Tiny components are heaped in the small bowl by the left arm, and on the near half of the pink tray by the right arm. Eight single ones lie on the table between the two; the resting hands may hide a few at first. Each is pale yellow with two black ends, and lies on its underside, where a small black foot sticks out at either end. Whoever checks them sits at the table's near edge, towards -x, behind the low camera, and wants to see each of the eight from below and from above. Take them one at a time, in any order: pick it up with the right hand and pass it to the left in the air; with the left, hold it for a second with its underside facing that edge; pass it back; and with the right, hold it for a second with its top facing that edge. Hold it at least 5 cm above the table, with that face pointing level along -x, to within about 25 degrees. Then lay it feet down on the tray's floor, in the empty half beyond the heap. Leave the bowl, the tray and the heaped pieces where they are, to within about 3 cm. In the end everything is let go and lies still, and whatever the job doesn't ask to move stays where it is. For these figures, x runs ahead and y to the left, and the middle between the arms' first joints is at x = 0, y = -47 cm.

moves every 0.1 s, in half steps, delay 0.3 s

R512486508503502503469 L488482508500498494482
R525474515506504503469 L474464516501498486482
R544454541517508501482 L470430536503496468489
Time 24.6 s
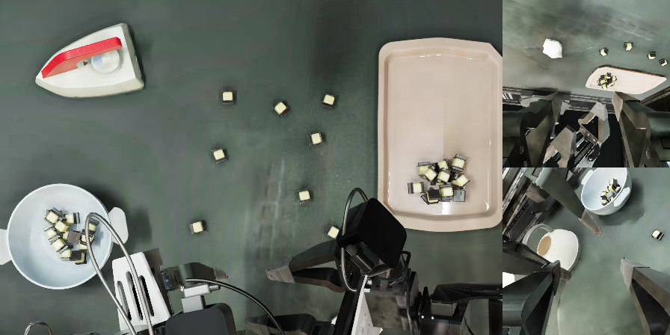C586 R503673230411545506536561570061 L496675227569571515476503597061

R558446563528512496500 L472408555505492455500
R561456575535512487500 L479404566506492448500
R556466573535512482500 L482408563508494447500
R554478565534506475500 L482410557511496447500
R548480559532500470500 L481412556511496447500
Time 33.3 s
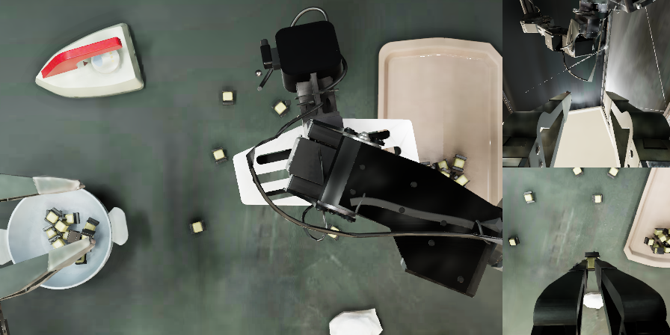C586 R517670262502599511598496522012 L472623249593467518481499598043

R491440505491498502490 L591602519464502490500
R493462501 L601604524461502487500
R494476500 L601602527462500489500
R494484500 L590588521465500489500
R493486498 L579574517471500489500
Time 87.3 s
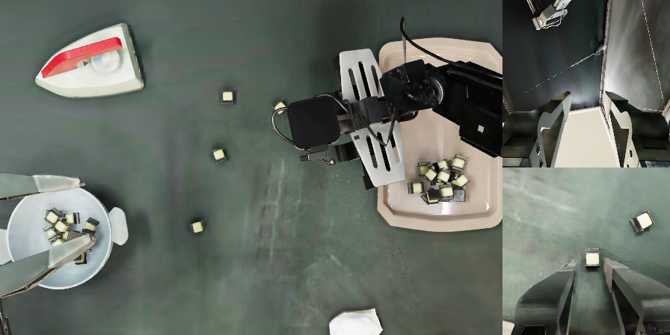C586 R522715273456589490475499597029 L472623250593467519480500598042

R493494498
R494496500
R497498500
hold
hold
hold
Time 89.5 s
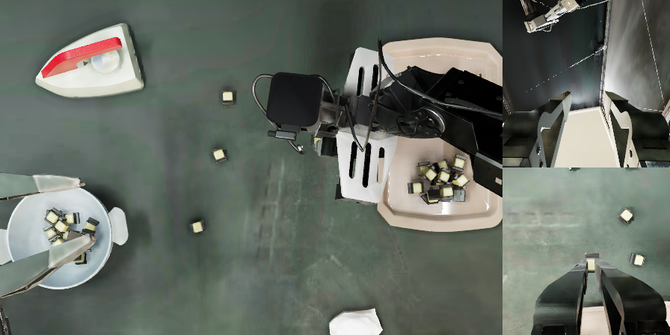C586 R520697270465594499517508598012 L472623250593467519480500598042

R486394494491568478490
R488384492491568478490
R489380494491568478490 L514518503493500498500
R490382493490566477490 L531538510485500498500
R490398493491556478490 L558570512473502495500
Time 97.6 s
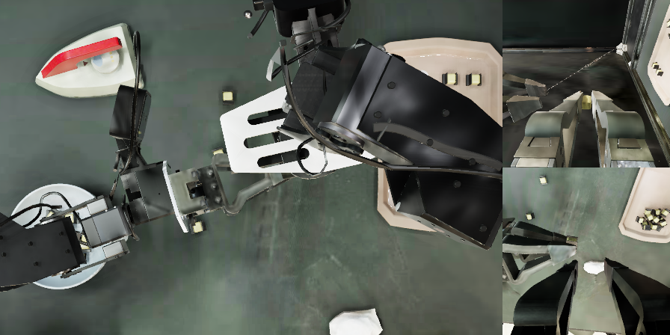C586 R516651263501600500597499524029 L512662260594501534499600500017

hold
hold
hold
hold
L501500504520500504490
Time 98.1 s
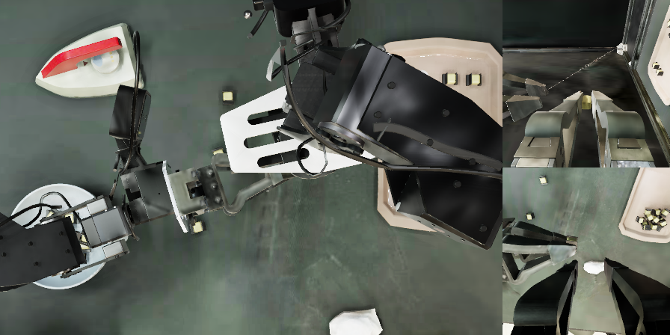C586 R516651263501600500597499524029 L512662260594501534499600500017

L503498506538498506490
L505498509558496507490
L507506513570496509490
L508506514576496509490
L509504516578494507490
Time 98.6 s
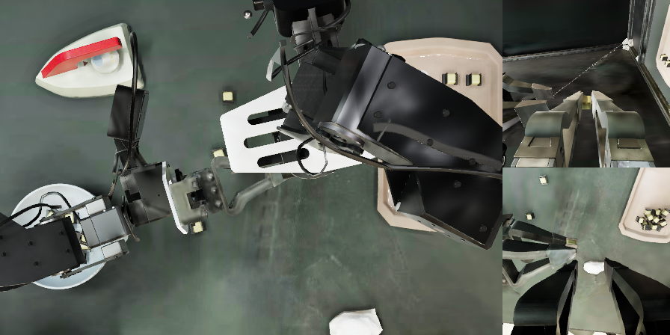C586 R516651263501600500597499524029 L512661260594497534498599516017

L511502517578494507490
L511498515578496507490
L511498515578496507490
L512500516578496507490
L511502515578496507490
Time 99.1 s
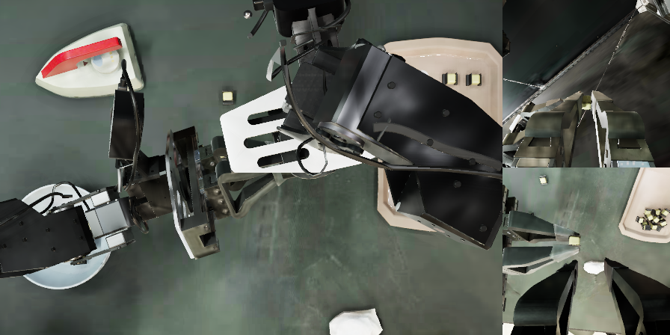C586 R516651263501600500597499524029 L512661263594483530490571570017

L511502515578496507490
L511502515578496507490
L509502516576496509490
L511498515575496507490
L511498512575496507490
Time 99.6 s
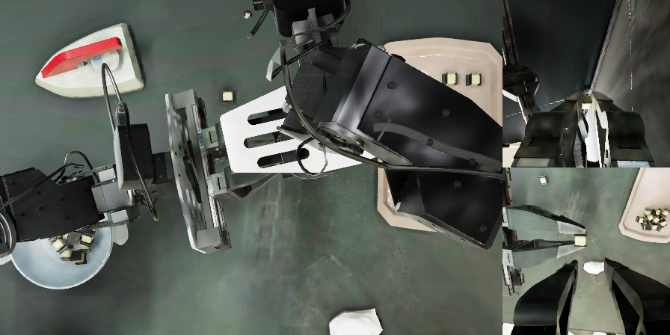C586 R516651263501600500597499524029 L514659265594473519485514598017

L511486503558498507490
L511474498539498504490
L510468493518498502490
L507458490507500499490
L506460489
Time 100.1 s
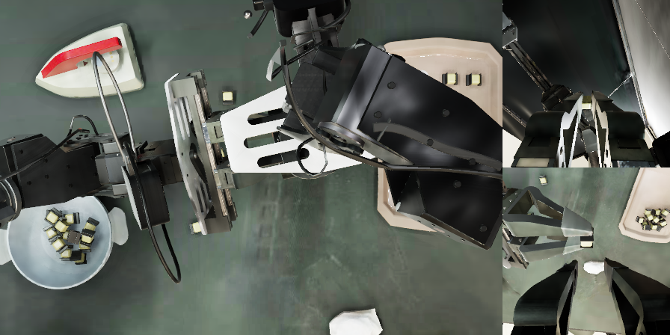C586 R516651263501600500597499524029 L515658266596472505484459590017

L508466488
L508476488
L506484492
L506486495
L504488496
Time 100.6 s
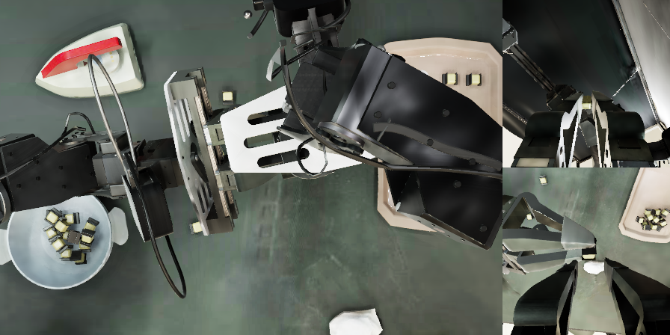C586 R516651263501600500597499524029 L515653266596473504483453587017

L504488496
L504488496
L506490495
L503492497
L503494500
L501496501
hold
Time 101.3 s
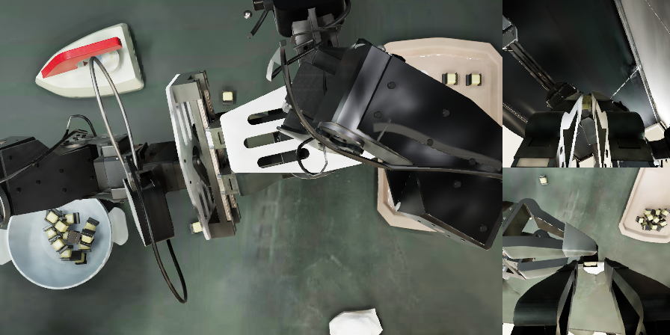C586 R516651263501600500597499524029 L516652265596472504483454587017

hold
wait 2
R500500500500500500470
R499502499500500500470
R500500500500500500484
R500502500500500500488
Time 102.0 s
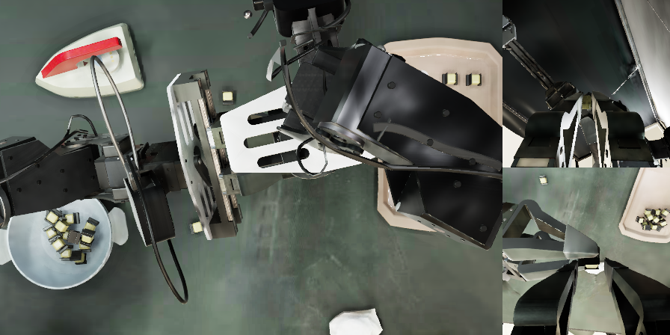C586 R516651263501600500597499524023 L516652265596472504483454587017

R500502500500500500488
R500500500500500500488
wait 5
L499498499500500500527
L500500500500500500527
L500500500500500500519
hold
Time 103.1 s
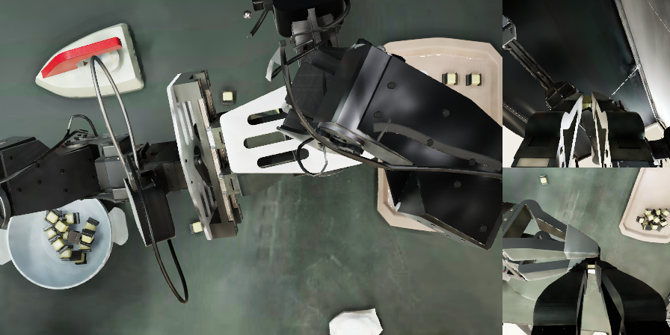C586 R516651263501600500597499524012 L516651265596472504483454587020

hold
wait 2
L475510499
L450516499
R504508502515504502490 L406500489493498498500
R510516505530506503490 L373482486483496496500
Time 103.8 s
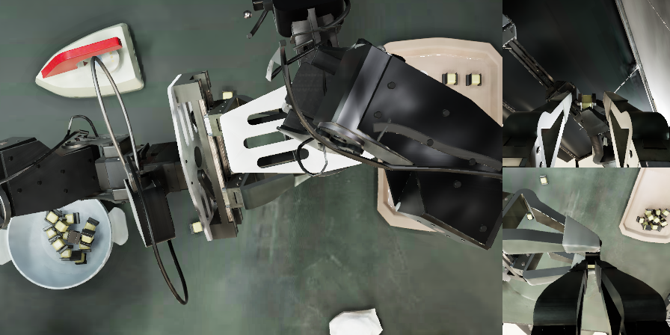C586 R516651263501600500597499524012 L516652264596472503484454587042

R515522502551508505490 L368444475471496495500
R520528498566510507490 L375424465462498494500
R523532498573510509490 L387412457461498493500
R524532502575508507490 L394416459459496494500
R525532507573508506490 L409432466463496496500
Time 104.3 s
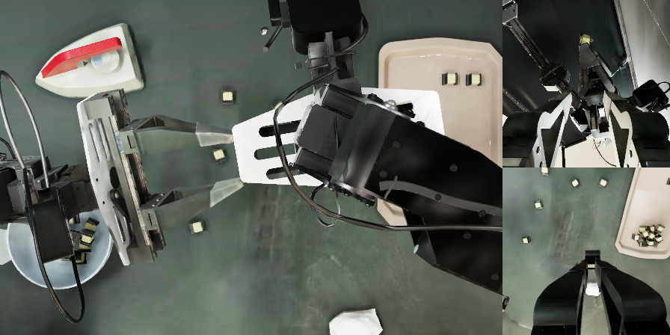C586 R518655265501598520598496517012 L496645259595469506483466593042

R525532507573508506490 L425446471467498500500
R522528507565506503490 L448470482474498502500
R518522505555502501490 L465486489484498504500
R514518503543502499490 L485508498490498507500
R511518503533502497490 L497518503494498505500
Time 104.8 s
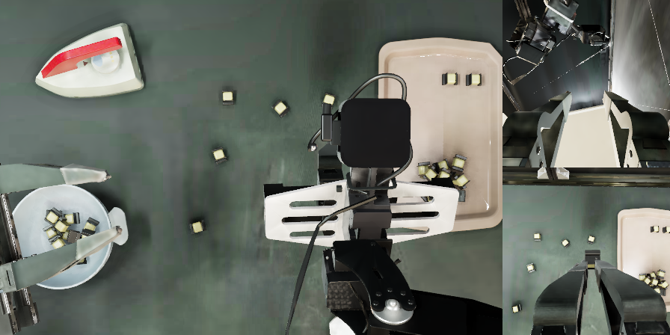C586 R523662266500573568600497503012 L475623250592465516481494598042

R506516500520500495490 L504526504495498507500
R504514499510500496490 L507528507495498507500
R501512499504498496490 L507526505498500507500
R500510497 L507526505498500507500
R500510497 L505524506497498506500
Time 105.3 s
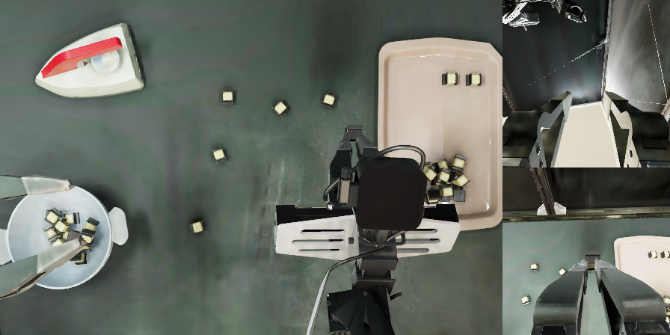C586 R525664267501554584600499500012 L471620249592465518480499598042

R500510497 L504516504
R500508497 L503510503
R500504497 L503504500
hold
hold
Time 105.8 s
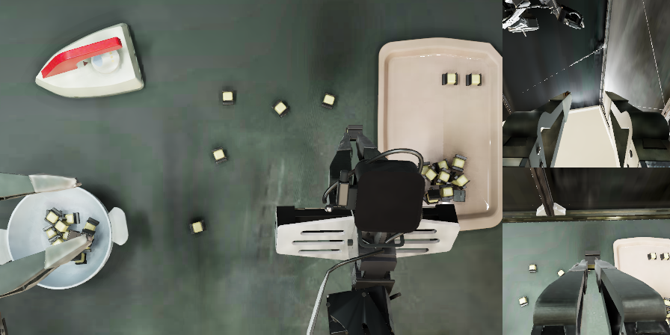C586 R525665267501553585600498500012 L472622250592467519480500598042

hold
hold
hold
hold
hold
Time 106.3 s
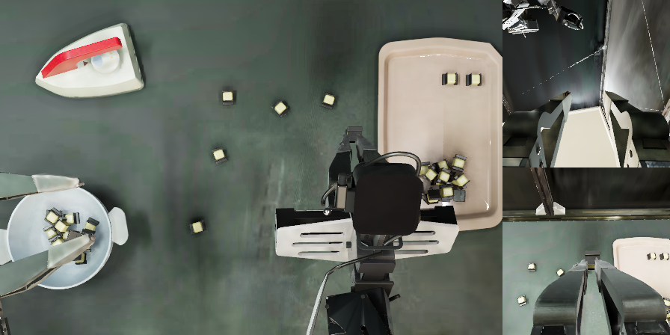C586 R525665267501553585600497501012 L472623250593467519480500598042

hold
hold
hold
hold
hold
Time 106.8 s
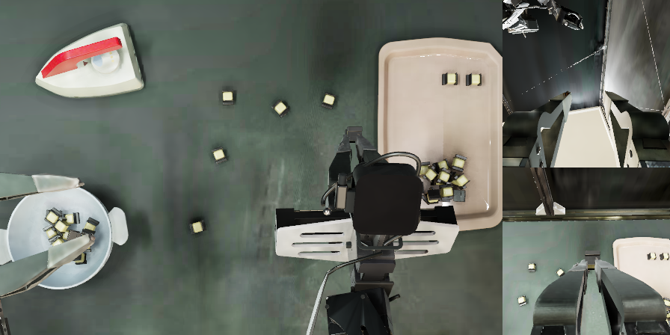C586 R525665267501553585600497501012 L472623250593467519480500598042

hold
R508510506491490490490
R518522513480480481490
R530530527467468470490
R539532537460462466490
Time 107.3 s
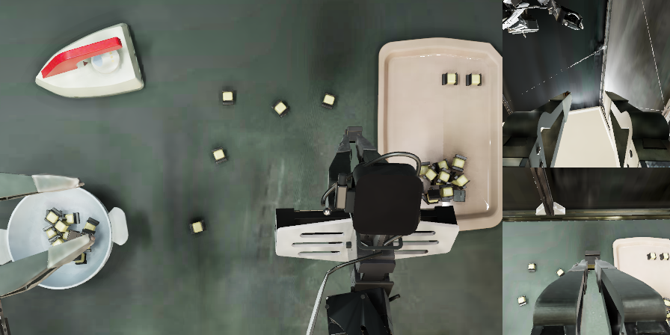C586 R525666267501553585600496502012 L472623250593467519480500598042

R544536539456458464490
R544540536453460464490
R544540533453460464490
R543538532452460465490
R538534533452460465490
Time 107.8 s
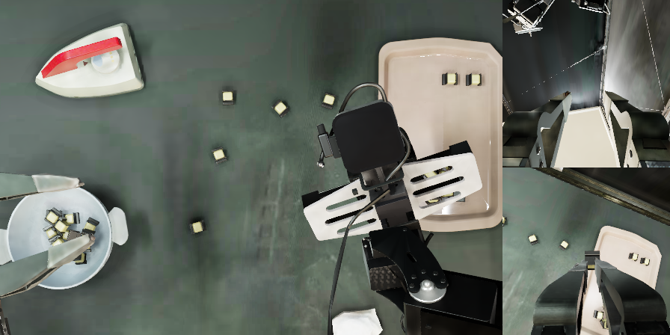C586 R532674272497574567589472535012 L472623250593467519480500598042

R534534534452460465490
R532536535453460464490
R532536535455460466490
R534536537453462464490
R535534535453462464490
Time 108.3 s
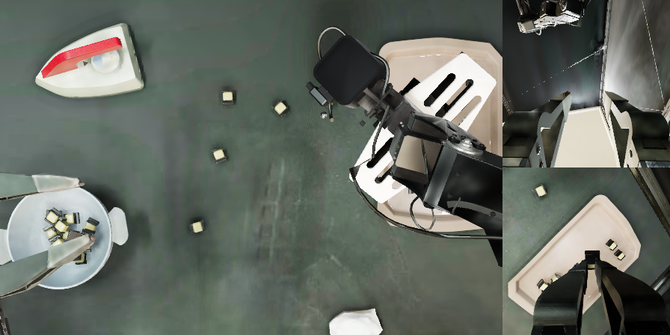C586 R543684279509593537557465574012 L472623250593467519480500598042

R535538535455460463490
R537542537455460463490
R528558534462464467490
R524568529469472475490
R510560520482484487490
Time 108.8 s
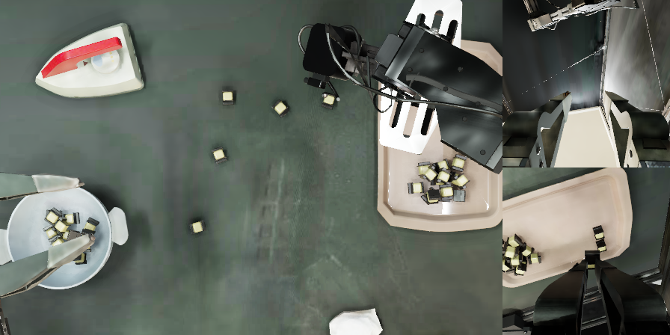C586 R552694286533594509517484597012 L472623250593467519480500598042

R502548511492494497490
R495534510
R494528508
R495520507
R498516504
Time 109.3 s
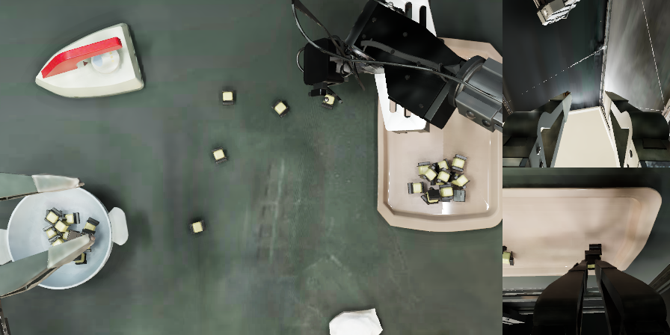C586 R557708290548588499500501600012 L472623250593467519480500598042

R500510503
hold
hold
hold
hold
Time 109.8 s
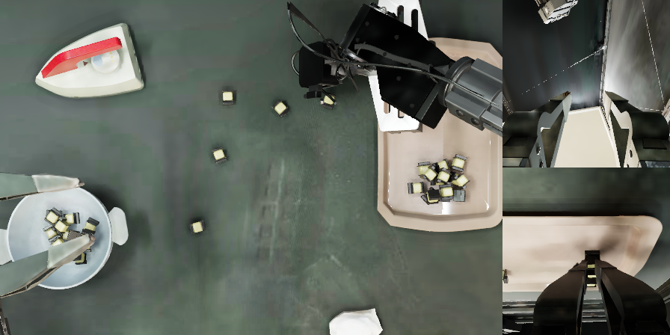C586 R556712291547588500499501600012 L472623250593467519480500598042

hold
hold
R501496501
R501496501
R501496501
R500496503
R500496503
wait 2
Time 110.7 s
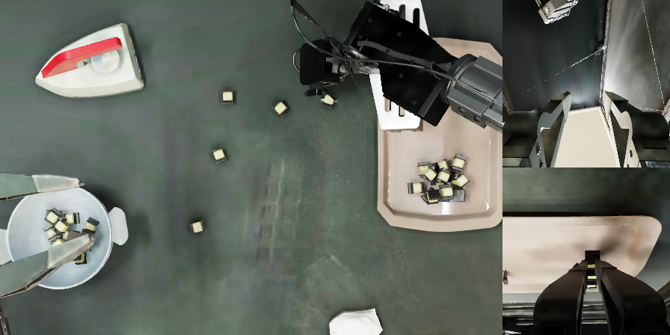C586 R556712291546589499500501600012 L472623250593467519480500598042

R500498500501500501514
R499498501501500501511
R497498500500500500508
R497498500
R494498500
R494498500
R494470500
R496444501
R485414498510516507500
R473400495518530513500
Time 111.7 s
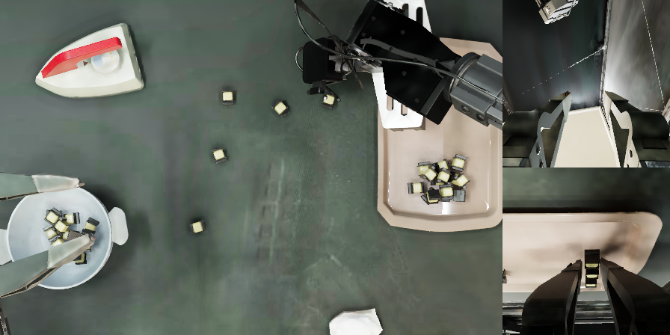C586 R557712291546589498501501600022 L472623250593467519480500598042

R459428488529550520500
R450462484534560523500
R443494479536564527500
R446508476536566527500
R449514477536566527500
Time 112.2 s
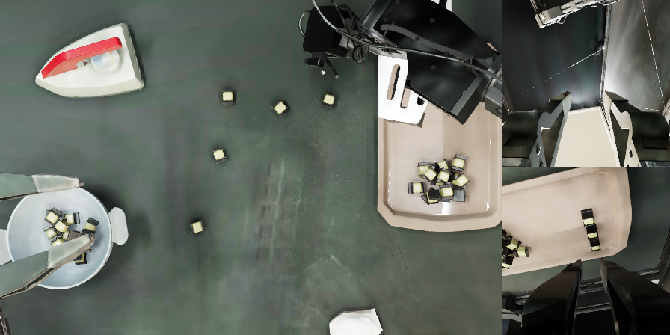C586 R553696290539592500525489596022 L472623250593467519480500598042

R450516478536566524500
R448518479536564524500
R450518478536564524500
R450518478537564526500
R451518480537564526500
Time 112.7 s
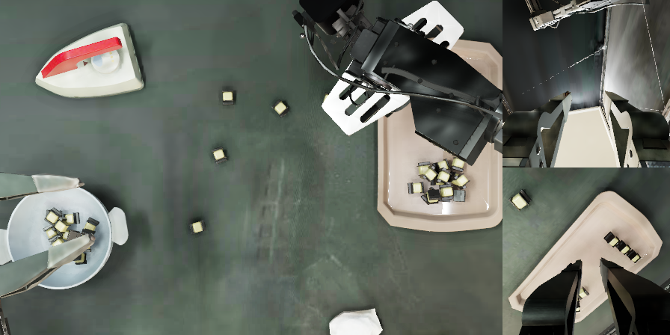C586 R542697286522597512574475562022 L472623250593467519480500598042

R451516480536564524500
R453516481536562521500
R460518483532554517500
R467524484529546514500
R474524489522534509500
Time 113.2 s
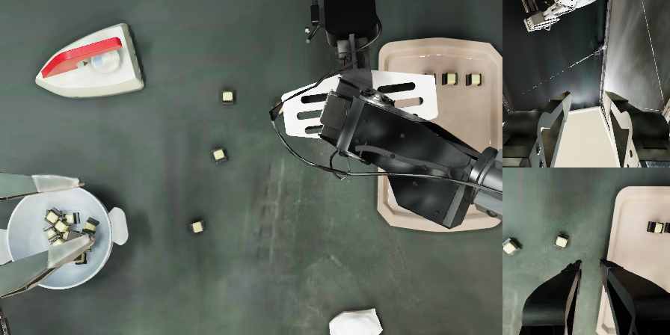C586 R531699282513594530599484505022 L472623250593467519480500598042

R479520492517526506500
R486514497510512502500
R490512498
R494510500
R494510500
